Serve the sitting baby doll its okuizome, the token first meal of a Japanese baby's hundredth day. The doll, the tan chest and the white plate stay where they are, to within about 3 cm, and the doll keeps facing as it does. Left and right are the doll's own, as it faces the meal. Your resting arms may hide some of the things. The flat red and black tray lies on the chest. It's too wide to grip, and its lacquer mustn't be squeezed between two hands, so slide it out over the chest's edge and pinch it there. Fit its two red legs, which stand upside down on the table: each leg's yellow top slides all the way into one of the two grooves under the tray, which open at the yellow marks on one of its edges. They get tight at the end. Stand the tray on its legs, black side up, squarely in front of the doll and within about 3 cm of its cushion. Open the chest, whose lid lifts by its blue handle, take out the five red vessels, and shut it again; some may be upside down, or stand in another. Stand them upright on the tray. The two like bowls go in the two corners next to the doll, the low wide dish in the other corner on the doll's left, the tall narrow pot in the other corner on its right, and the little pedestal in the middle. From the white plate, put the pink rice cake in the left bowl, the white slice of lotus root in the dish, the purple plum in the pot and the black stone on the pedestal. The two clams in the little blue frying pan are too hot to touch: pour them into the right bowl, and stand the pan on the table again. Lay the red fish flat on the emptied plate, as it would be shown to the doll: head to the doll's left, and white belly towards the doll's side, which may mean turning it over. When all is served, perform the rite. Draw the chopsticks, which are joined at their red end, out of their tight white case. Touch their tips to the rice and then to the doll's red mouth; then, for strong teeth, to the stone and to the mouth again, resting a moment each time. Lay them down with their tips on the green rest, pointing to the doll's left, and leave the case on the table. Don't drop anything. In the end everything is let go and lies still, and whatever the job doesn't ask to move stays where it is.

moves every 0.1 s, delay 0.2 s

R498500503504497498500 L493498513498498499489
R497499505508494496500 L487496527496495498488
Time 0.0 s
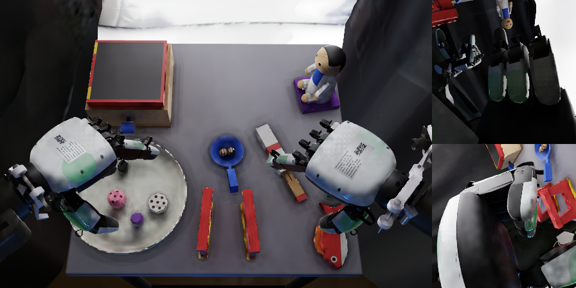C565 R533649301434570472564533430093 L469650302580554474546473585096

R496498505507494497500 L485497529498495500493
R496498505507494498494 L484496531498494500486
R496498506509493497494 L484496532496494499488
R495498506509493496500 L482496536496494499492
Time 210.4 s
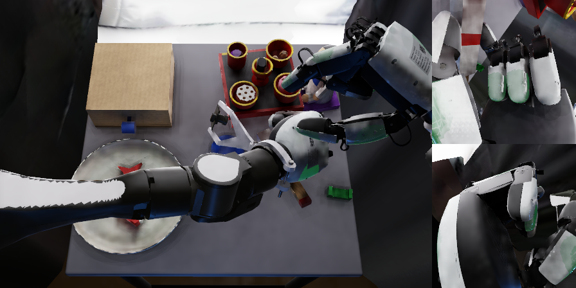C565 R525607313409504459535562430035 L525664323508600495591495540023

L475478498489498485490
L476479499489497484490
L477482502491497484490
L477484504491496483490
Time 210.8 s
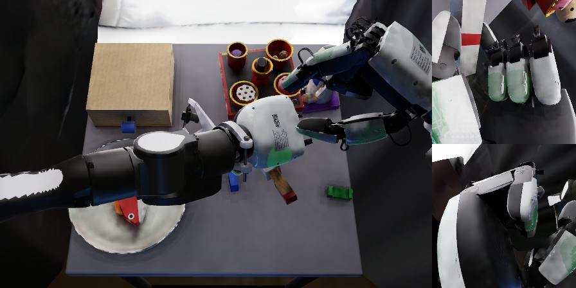C565 R525607313409504459535562430035 L518656320528593477589484542023

L480486504491494482490
L480488506491493483490
L482489506491492483490
L484490507493492483490
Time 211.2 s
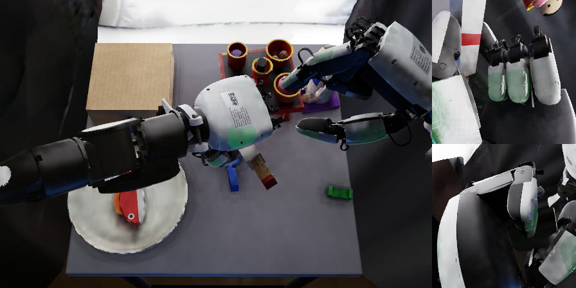C565 R525607313409504459535562430035 L512649320549581467582470549023

L486491506492492483490
L487491506493492483490
L488491507494492484490
L489492506493491484490
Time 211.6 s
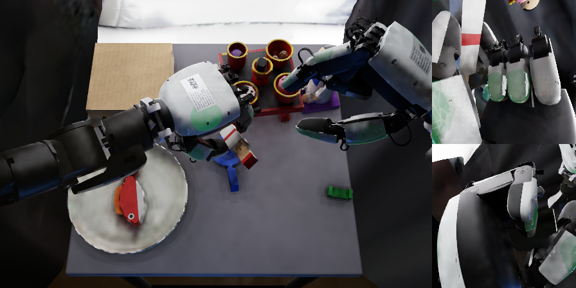C565 R525607313409504459535562430035 L507646321570562464568459561023

L490493506493491484490
L490493505494491484490
R493503500498503504505 L491493504494491484490
R485506500495506508505 L493493503493491483490
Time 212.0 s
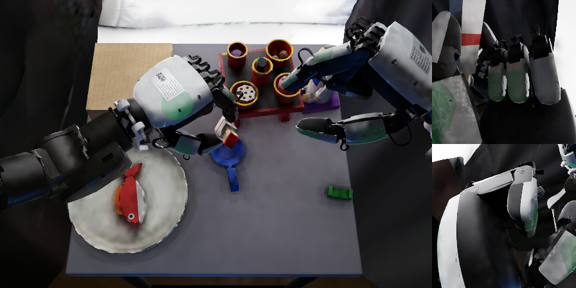C565 R525607313409504459535562430035 L504642323585541468550453572023

R475511497491507512500 L494493503493491483490
R470513495490508514500 L495493502493491484490
R469513494490509516500 L496494501494492486490
R470512494490508515500 L498495500495494488490
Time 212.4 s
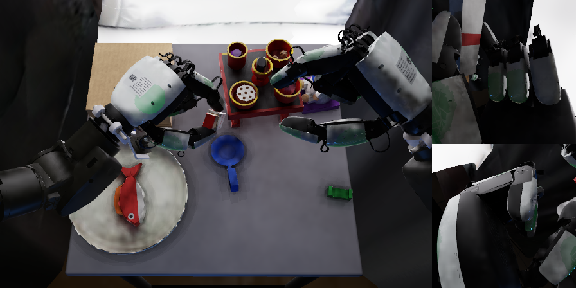C565 R520609314405492469520562424035 L500639326596518478529451583023

R479508494493504510500 L499498499497496493490
R481506495494504508500 L500499499499498498490
R484505499495506508500
R484505498495505508500
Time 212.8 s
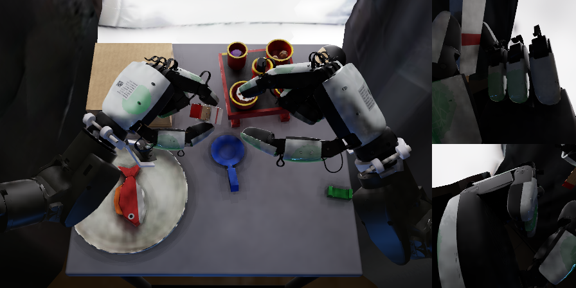C565 R511613313405475481502556417035 L499638326599505484516454587023

R485505496496503507500
R491503497497502505500
R493503499497502503500
R493502500498502503500
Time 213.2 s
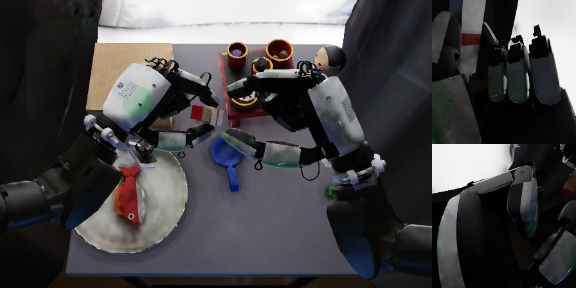C565 R506614313407465489491551415035 L499638326599505485516454587023

R492501500498502504500
R490502499498502504500
R491502500497503504500
R493500500498501503500
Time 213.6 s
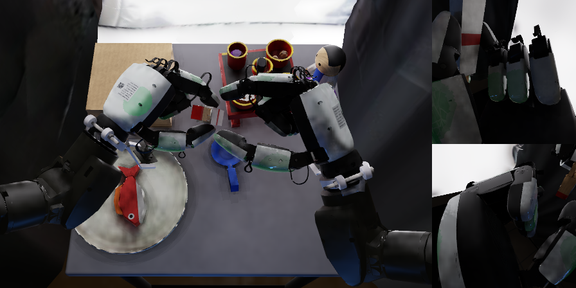C565 R504615314408462493486549414035 L499638326599504484516454587023

R496499499
hold
hold
hold
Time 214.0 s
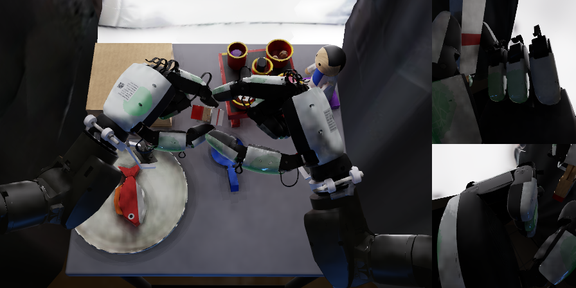C565 R502616314409459496483547413035 L500638326599504484516454587023

R495500502
R492501503
R490502503
R494502502
R494501502
R494501502
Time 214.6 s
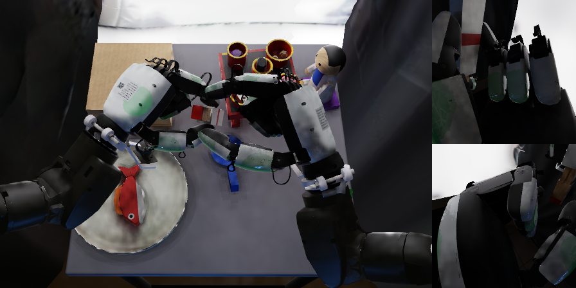C565 R499616314409459495483547413035 L500638326599504484516454587023

R492501502
R492501502499500501500
R495501501
R497501501499500501464
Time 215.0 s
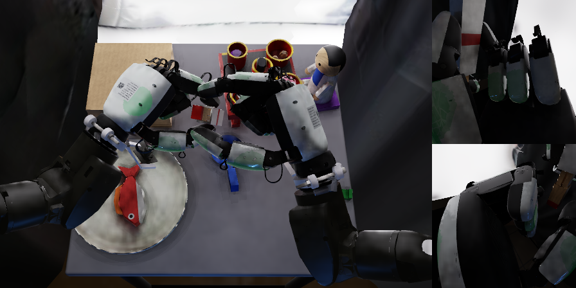C565 R497616315409459496483546413035 L500638326599504484516454587023

R499501501500500500464
R500500501500500500479
R500500501500500500488
R500500501500500500488
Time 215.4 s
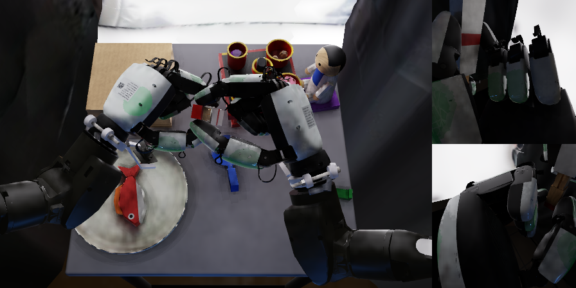C565 R496616315409458496483546413016 L499638326599504485516454587023

R500500500500500500488
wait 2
R498492496
R497484491
R495474486
R494469483
R493465481
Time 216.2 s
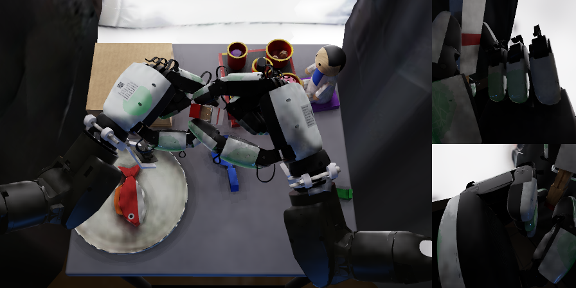C565 R495614314409459497483545413016 L500637326599504485515454587023

R493463480
R494464481
R495466482
R497479489
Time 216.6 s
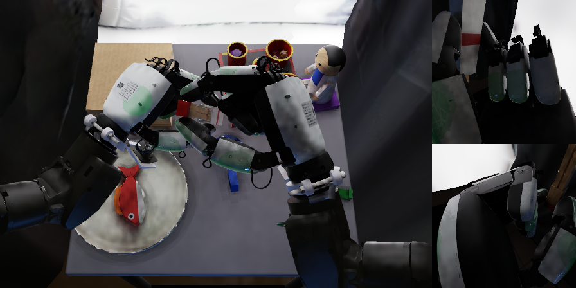C565 R492601308409459496483546413016 L500638326599504485516454587023

R499491494
hold
hold
hold
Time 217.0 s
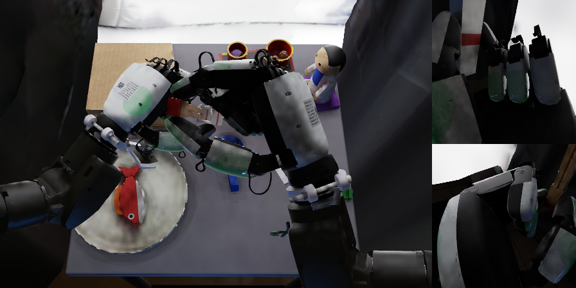C565 R491594304410458496483546413016 L500638326599504485516454587023

hold
R505505509499496496490 L495503500503502505490
R509511519498492491490 L491506500506504510490
R516515530498491487490 L488509500508506514490
R521516536498491485490 L486510501509506516490
R516512527499496489490 L490506501506503511490
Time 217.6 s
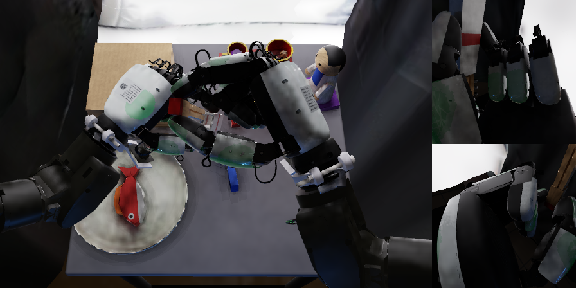C565 R492597307408463488494543410016 L499640325597513480524451584023

R516512527498496488490 L492506500506504510490
R514513527496492486490 L492509497508506514490
R511510522498495489490 L494506498505504510490
R514510526498497489490 L496506498505505509490
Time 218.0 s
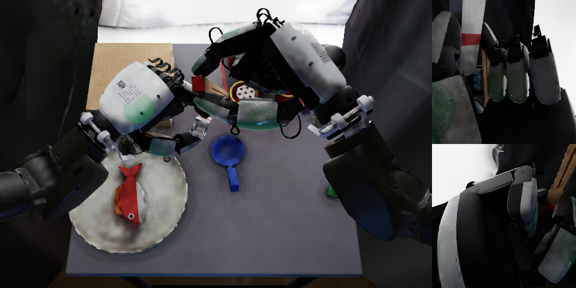C565 R497602316405477478512539409016 L495643324592532476538448576023

R511513526496493486490 L498508497509507512490
R511516531494495482490 L501510494511509514490
R512516534495498480490 L503509493510510514490
R507515529494500481490 L506509492511510514490
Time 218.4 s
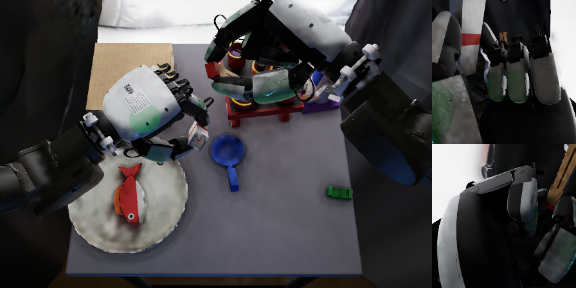C565 R501607325405492471526530408016 L494646323583548472553447566023

R504517527495502480490 L509508492511510513490
R499515521495505482490 L511508489511510512490
R496515518495506482490 L513507489511510513490
R496520516499508480490 L515507487511511513490
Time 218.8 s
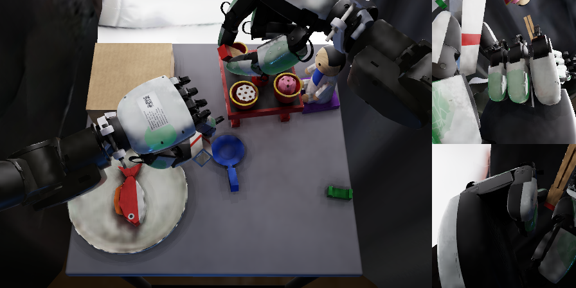C565 R505613336405512471530513406016 L495650320568568472571449549023

R493520511499509481490 L516506488512511512490
R494520506500508484490 L517506488512510512490
R493517502500507488490 L519505488511509513490
R495511499501503493490 L522504488511509513490
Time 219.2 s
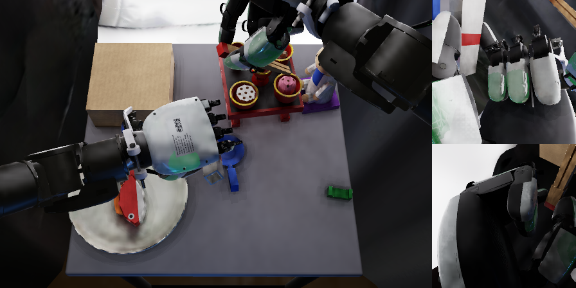C565 R505620342408534482520502402016 L500653316551583476585456530023

R496505498500501497490 L523504488512508514490
R498502499 L526504491512506514490
L528505492511505515490
L529507501511501516490
